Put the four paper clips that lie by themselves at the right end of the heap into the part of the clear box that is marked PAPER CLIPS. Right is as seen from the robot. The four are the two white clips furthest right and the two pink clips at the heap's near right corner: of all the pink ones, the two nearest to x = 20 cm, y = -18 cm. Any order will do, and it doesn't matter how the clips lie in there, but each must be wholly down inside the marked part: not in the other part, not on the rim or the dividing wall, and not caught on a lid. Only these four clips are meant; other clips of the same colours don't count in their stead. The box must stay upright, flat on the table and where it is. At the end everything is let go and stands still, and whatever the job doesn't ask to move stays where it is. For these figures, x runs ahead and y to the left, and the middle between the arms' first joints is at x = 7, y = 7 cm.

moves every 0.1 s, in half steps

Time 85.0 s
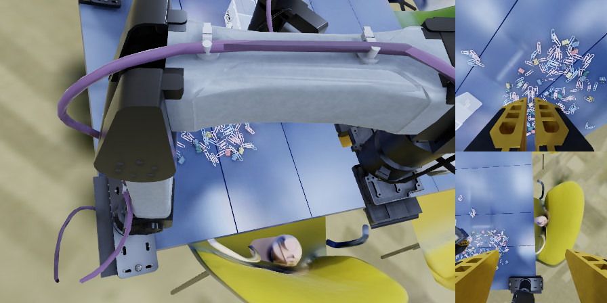C557 R586583290544589511522501402093 L564631362517598490444501417007

L516506574508546514500
L508508566508542514500
L512502572508542514500
L514496574508546514500
L512494564506542512500
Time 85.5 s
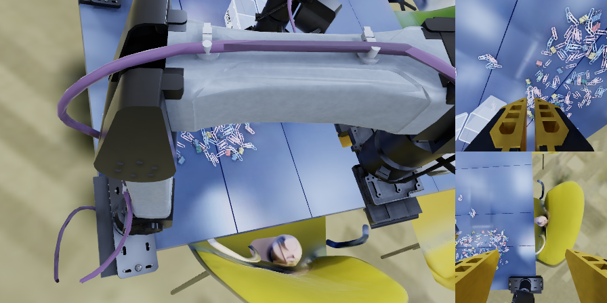C557 R586583290544589511522501402093 L570630376511599492427502432007

L516494570506544512500
L512498574508546514500
L508502564508542514500
L506506572508542514500
L500512576511546516500
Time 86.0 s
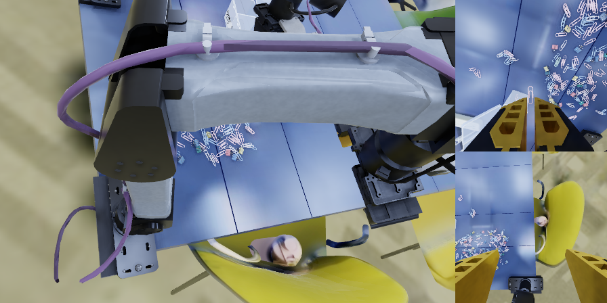C557 R586583290544589511522501402093 L575626390508599494413504451007

L498516568509540516500
L496514576509542516500
L495514580511544516500
L490514570508540514500
L485516579508536514500
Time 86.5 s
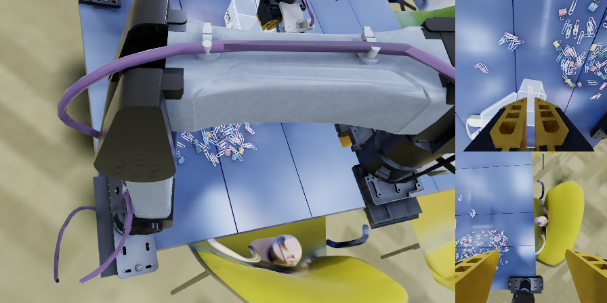C557 R586583290544589511522501402093 L578626404504600497404503471007

L477518585510534512500
L472518567508526512500
L476530559508516510500
L482544549506510508500
L485560539504506508500
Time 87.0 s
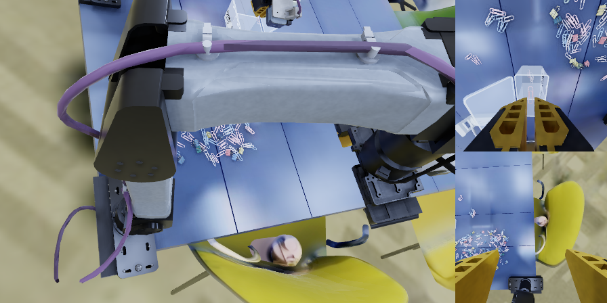C557 R586583290544589511522501402093 L574629415500600499402500482007

L495564526504504504500
L503548516
L504544510
L504540508
L500540510
